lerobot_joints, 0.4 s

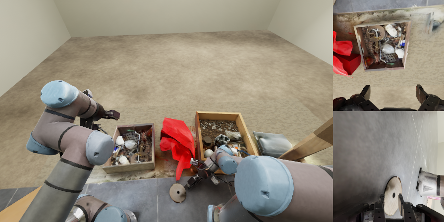R joints 81 -86 145 -104 -54 -59, 196 -36 33, -46 68 -57, -33 47 82, 29. L joints 73 -126 111 -102 -81 -16, 375 370 423, 48 1 -88, -3 100 0, 87. Camera -47 60 922, 69 4 -72, 4 -100 -2
{"right_j1.pos": 80.6, "right_j2.pos": -85.8, "right_j3.pos": 145.1, "right_j4.pos": -104.2, "right_j5.pos": -53.6, "right_j6.pos": -58.5, "right_grip.pos": 34, "left_j1.pos": 73.0, "left_j2.pos": -125.8, "left_j3.pos": 111.0, "left_j4.pos": -102.1, "left_j5.pos": -81.2, "left_j6.pos": -15.7, "left_grip.pos": 100}

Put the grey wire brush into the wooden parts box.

{"right_j1.pos": 77.3, "right_j2.pos": -93.6, "right_j3.pos": 140.4, "right_j4.pos": -90.1, "right_j5.pos": -56.1, "right_j6.pos": -61.3, "right_grip.pos": 66, "left_j1.pos": 73.0, "left_j2.pos": -125.8, "left_j3.pos": 111.0, "left_j4.pos": -102.1, "left_j5.pos": -81.2, "left_j6.pos": -15.7, "left_grip.pos": 100}
